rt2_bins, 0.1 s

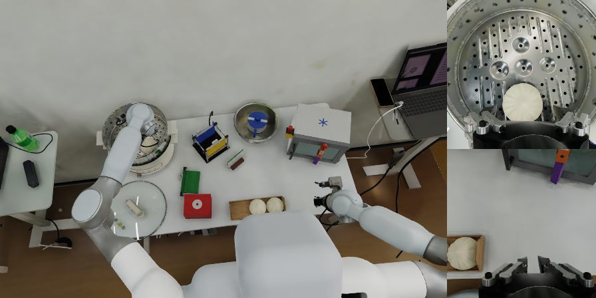R 337 -353 142, 34 -1 -94, -3 -100 0, 17. L 670 350 218, 21 16 -96, 64 -77 1, 89. Camera 14 57 1409, 43 -3 -90, -11 -99 -2

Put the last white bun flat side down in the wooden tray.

0 128 128 128 128 128 128 208 130 130 119 128 128 128 1
